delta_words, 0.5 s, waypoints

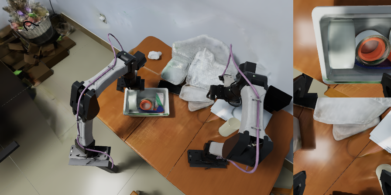R 342 726 400, -20 94 28, 97 22 -4, 89. L -82 787 476, 1 100 -1, 100 -1 -2, 89. Camera 959, 0 88 48, 100 0 0

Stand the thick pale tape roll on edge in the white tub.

R right 0 tipaway 0 L left 3 up 6 near 4 tipaway 0 open 1
